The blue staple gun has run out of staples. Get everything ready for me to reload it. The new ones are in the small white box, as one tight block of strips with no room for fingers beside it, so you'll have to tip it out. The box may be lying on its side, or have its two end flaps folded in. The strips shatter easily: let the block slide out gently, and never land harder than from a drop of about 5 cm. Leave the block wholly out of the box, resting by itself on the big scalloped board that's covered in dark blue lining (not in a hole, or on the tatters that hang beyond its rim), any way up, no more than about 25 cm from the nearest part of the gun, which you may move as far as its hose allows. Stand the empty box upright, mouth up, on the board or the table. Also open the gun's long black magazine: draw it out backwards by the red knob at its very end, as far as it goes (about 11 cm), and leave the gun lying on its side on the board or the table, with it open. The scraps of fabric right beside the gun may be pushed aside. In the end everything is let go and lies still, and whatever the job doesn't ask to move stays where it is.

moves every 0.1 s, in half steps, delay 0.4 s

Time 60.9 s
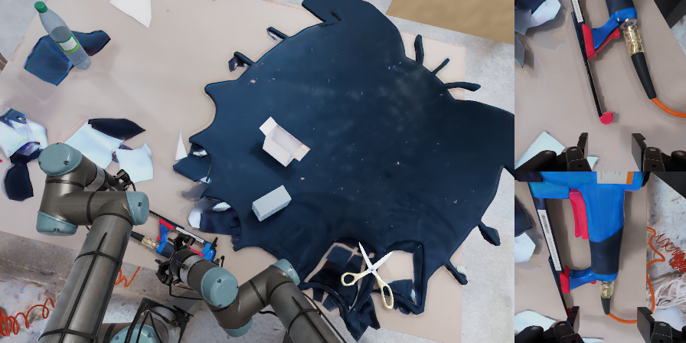C573 R444737258441576529455499411064 L407739297507600494434500425050

done
